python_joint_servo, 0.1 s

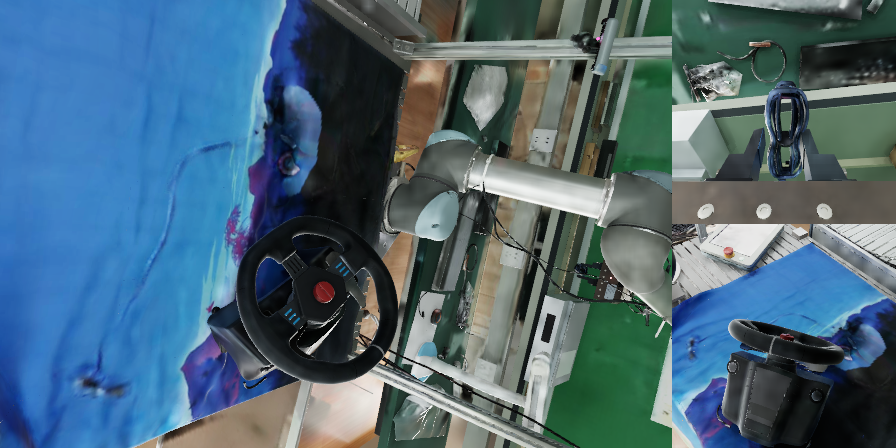R joints 159 -80 58 -84 -86 167, -629 106 389, -28 4 -96, -13 -99 0, 29. Camera 989 -45 577, -81 10 -58, -59 -18 79
arm.servo_j([2.771, -1.401, 1.012, -1.469, -1.508, 2.912])
arm.gripper.move(0.029)

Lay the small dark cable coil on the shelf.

arm.servo_j([2.861, -1.151, 0.773, -1.480, -1.536, 3.015])
arm.gripper.move(0.000)
